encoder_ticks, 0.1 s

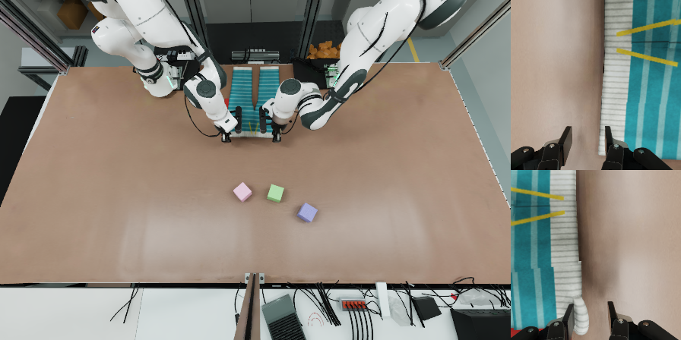R joints 46 21 3 -135 6 160 -47, 331 -123 38, 0 9 -100, 100 2 0, 40. L joints -7 30 -40 -132 40 155 10, 331 111 37, 0 -9 -100, -100 -2 0, 40. Camera 824 29 937, -33 -2 -94, 0 100 -2
2571,2281,2084,507,2117,3867,1513,40,1969,2388,1596,546,2505,3809,2157,40

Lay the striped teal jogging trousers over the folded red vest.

2573,2263,2082,507,2116,3848,1519,40,1994,2370,1567,537,2484,3795,2174,40
